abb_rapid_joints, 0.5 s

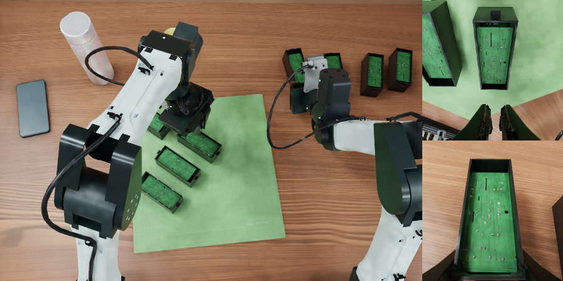R joints 6 122 56 29 -2 -4, 505 -190 23, 79 13 -59, 17 -99 0, 40. L joints -20 122 101 -74 19 -72, 350 68 114, -17 -26 -95, 81 -59 1, 5. Camera 45 49 863, 35 -1 -94, -2 -100 1
T_ROB_R: MoveAbsJ [6.4,121.7,56.0,28.8,-2.3,-3.8], vmax, fine, tool0;
T_ROB_R: g_MoveTo 39.8;
T_ROB_L: MoveAbsJ [-20.1,121.6,100.8,-73.8,19.2,-71.8], vmax, fine, tool0;
T_ROB_L: g_MoveTo 5.4;

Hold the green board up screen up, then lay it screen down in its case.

T_ROB_R: MoveAbsJ [6.6,115.9,56.3,23.8,-2.7,-5.0], vmax, fine, tool0;
T_ROB_R: g_MoveTo 29.2;
T_ROB_L: MoveAbsJ [-25.8,106.0,90.7,-63.1,9.4,-72.3], vmax, fine, tool0;
T_ROB_L: g_MoveTo 4.0;
